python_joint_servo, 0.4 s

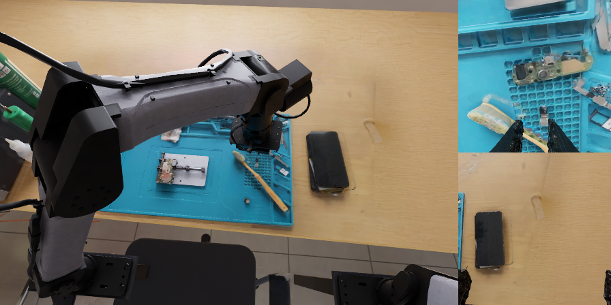R joints -14 77 99 -85 -7 -12, 270 -354 309, 47 1 -88, 0 -100 -2, 94. L joints -51 129 107 -63 -1 -43, 291 -38 46, 6 -4 -100, -14 -99 3, 20. Camera 31 -9 557, 43 6 -90, 7 -100 -3
right.servo_j([-0.242, 1.335, 1.723, -1.484, -0.118, -0.212])
right.gripper.move(0.094)
left.servo_j([-0.885, 2.248, 1.863, -1.106, -0.024, -0.754])
left.gripper.move(0.020)

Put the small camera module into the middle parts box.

left.servo_j([-0.912, 2.286, 1.890, -1.122, -0.005, -0.782])
